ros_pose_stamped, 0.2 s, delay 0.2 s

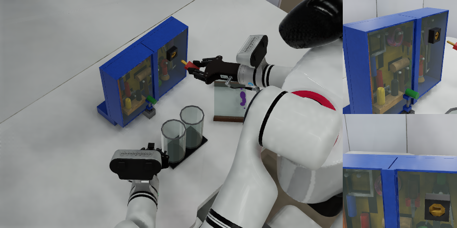R 398 -40 167, 90 28 -34, 28 -96 -3, 23. L 302 210 152, 62 -66 -42, -73 -69 0, 0. Camera -146 582 1050, 43 -42 -80, -70 -72 0
right_pose: {position: {x: 0.3984, y: -0.0403, z: 0.1672}, orientation: {x: -0.811, y: -0.110, z: -0.567, w: 0.094}}
right_gripper: {position: 0.0232}
left_pose: {position: {x: 0.3020, y: 0.2103, z: 0.1516}, orientation: {x: 0.775, y: -0.334, z: 0.493, w: 0.212}}
left_gripper: {position: 0.0000}

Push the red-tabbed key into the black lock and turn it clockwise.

right_pose: {position: {x: 0.4002, y: -0.0392, z: 0.1750}, orientation: {x: -0.833, y: -0.097, z: -0.537, w: 0.090}}
right_gripper: {position: 0.0000}
left_pose: {position: {x: 0.3020, y: 0.2101, z: 0.1517}, orientation: {x: 0.775, y: -0.333, z: 0.494, w: 0.213}}
